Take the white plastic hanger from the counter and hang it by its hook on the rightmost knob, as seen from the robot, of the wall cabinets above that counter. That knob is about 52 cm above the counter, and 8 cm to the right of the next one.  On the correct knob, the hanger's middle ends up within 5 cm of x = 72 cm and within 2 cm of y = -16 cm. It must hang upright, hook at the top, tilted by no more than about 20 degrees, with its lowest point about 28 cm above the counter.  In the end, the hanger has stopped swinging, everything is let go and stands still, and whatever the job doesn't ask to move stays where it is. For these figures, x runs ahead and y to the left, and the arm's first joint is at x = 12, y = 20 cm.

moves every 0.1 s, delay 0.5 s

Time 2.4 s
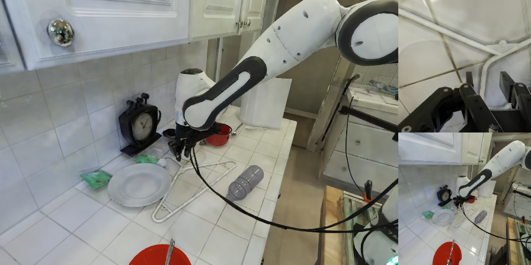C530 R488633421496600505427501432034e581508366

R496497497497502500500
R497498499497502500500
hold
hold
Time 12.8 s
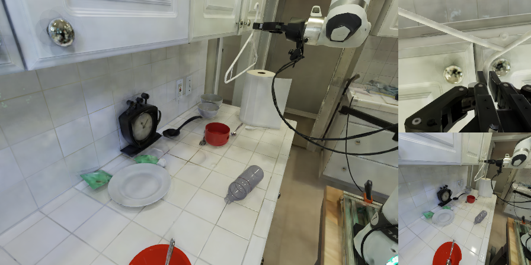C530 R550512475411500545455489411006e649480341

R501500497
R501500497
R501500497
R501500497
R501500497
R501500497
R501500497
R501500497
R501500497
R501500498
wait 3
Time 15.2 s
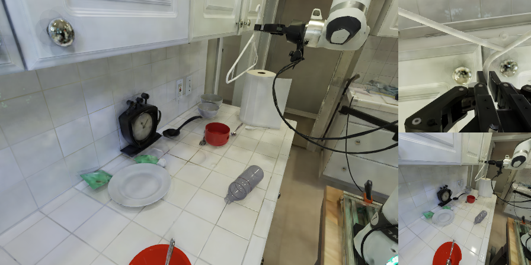C530 R554515479411499545455488411006e647480344

R478504527
R477502524
R479504519
R482506516
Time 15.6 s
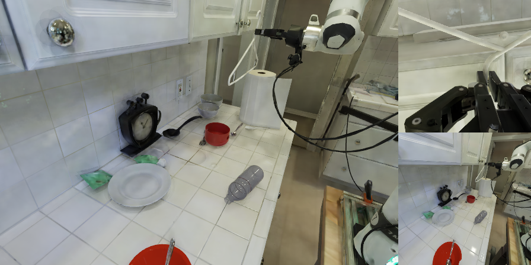C530 R555519488411499545455489411006e640481351

R487510513
R490512511
R492511509
R493511508
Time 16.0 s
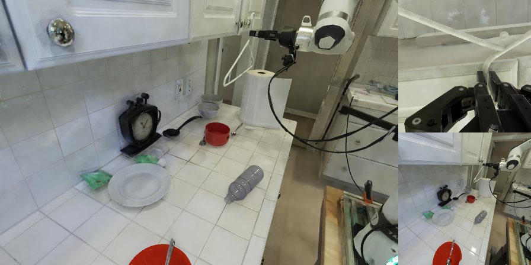C530 R550520492411500545456489411006e636481355

R494511508
R495512507
R496512506
R497510506
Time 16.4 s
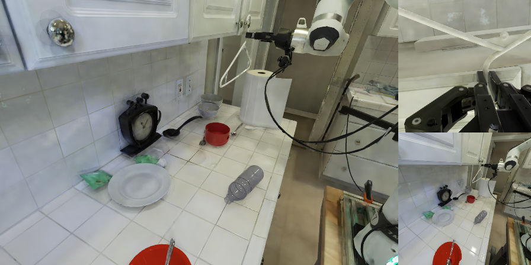C530 R549523493411500545455489411006e634482356

R497508506
R498505505
R498504505
R499504505
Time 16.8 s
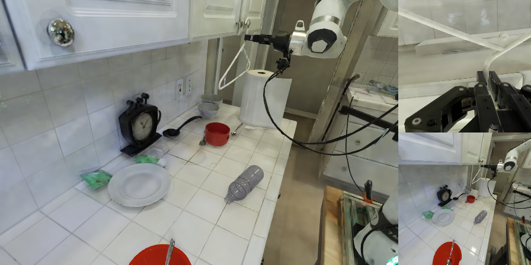C530 R548525493411500545455489411006e633482357

R499504505
R499504505
R499503505
R500501504
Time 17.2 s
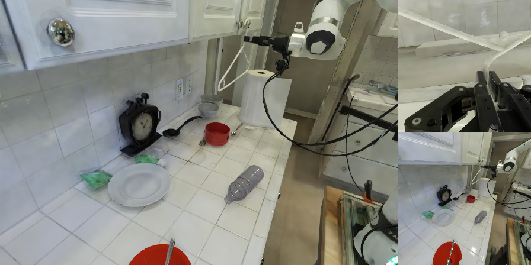C530 R547526493411500545455489411006e632482358

R500501504
R500501503
R500500503
R500500502
R500500501
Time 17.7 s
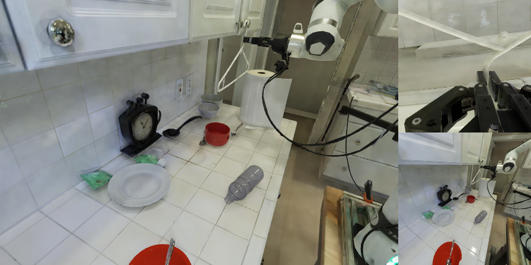C530 R547527494411500545455489411006e631482358

hold
hold
hold
R500500499499500500526
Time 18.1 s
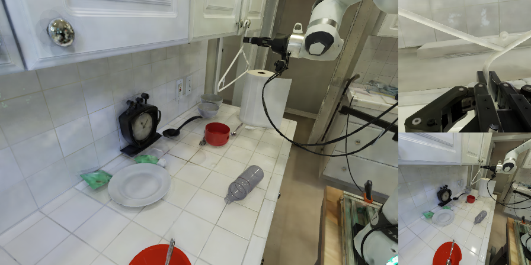C530 R547527495411500545455489411006e631482359

R500500499499500500526
R500500499499500500525
R500500499499500500517
R500500499499500500509
hold
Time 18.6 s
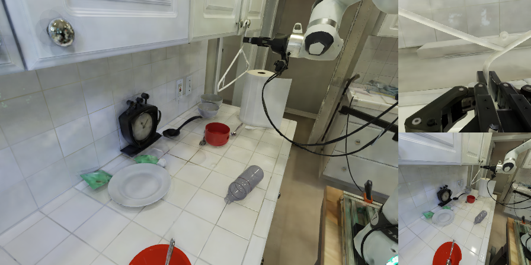C530 R547527495411500545455489411007e631482359

hold
hold
hold
hold
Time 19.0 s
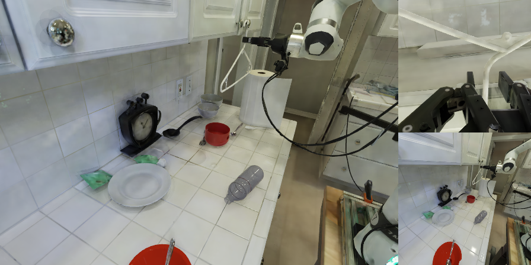C530 R547527495411500545455489411032e631482359

hold
hold
hold
R506500496500500499510
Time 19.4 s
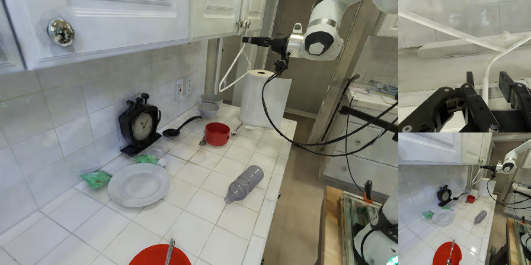C530 R547527495411500545455489411032e631482359

R512500493500500499510
R525497485500500500533
R534494480500500501525
R536492476500499501524
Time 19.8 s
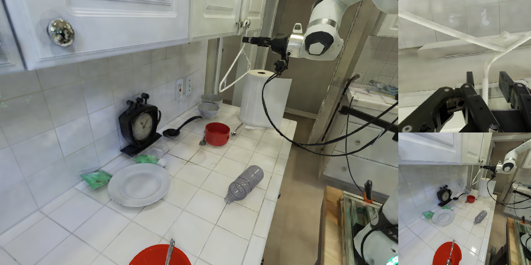C530 R547527495411500545455488411032e631482359

R533489475500499502533
R527487475500499502525
R520488477500498502517
R516491479500498501508
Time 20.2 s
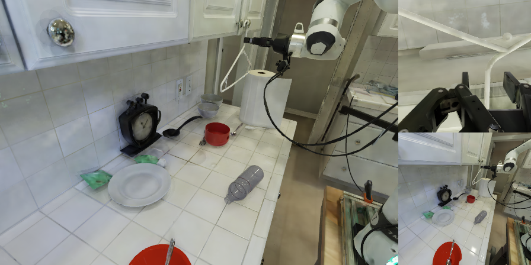C530 R551527494411502546455489412051e633482357

R513493482
R512495485
R511496486
R510497487
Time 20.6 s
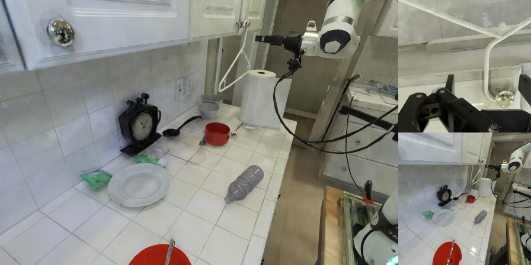C530 R560524490411502546454489412083e639481353

R510497488
R509497488
R507498490
R505500491
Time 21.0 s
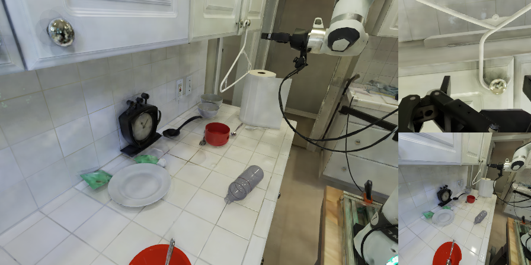C530 R563521488411502545455489411083e642480349

R504501492
R503502492
R503501492
R503500493
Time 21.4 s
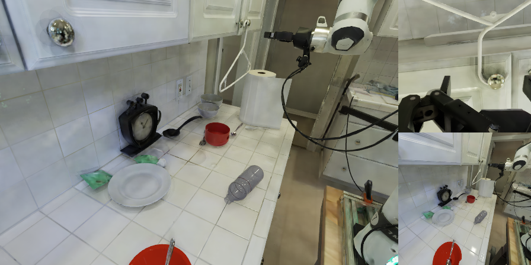C530 R565520487411502545455489411083e644480348

R502499495
R502499497
hold
hold
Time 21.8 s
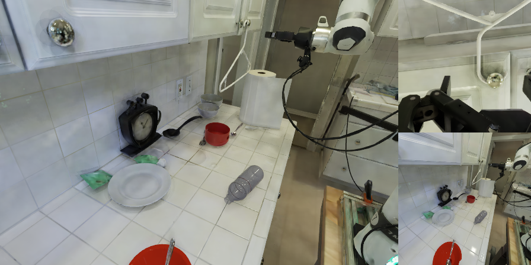C530 R565520486411502545455489411083e645480347

hold
R499501502
R499501502
R499501502
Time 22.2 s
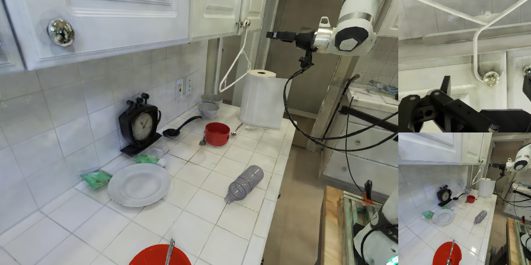C530 R566520484410501544456488411083e646480346

R499501502
R499501502
R499501502
R499501502
R499501502
R499501502
R499501502
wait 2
R499498501
R500498501
R500498501
R500498501
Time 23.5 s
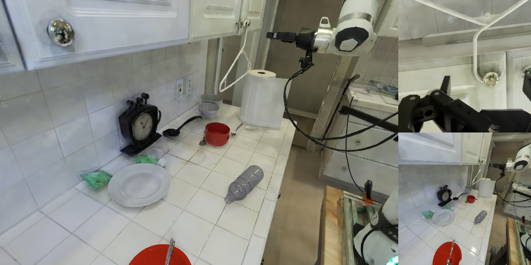C530 R566521484410501544456488411083e646480346

hold
hold
hold
hold
hold
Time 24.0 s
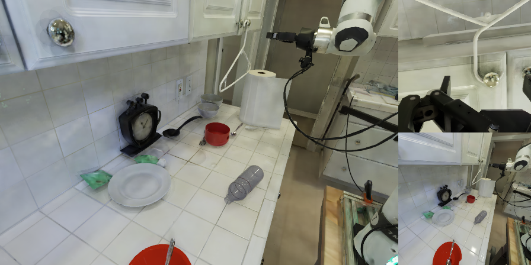C530 R566520485410501544456489411083e646480346

hold
hold
hold
hold
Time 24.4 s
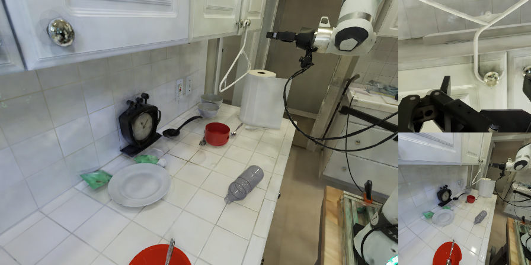C530 R566520485410501544456489411083e646480346

hold
hold
hold
hold
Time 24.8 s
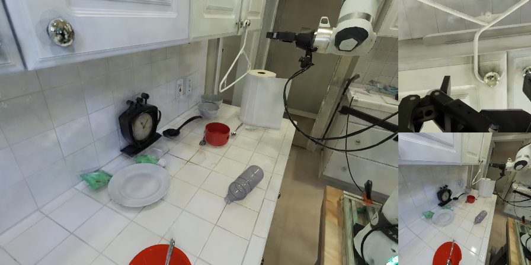C530 R566520485410501544456489411083e646480346

hold
hold
hold
hold
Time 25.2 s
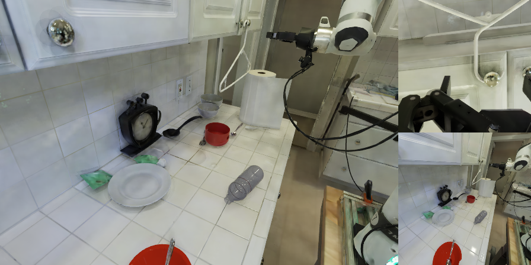C530 R566520485410501544456489411083e646480346

done
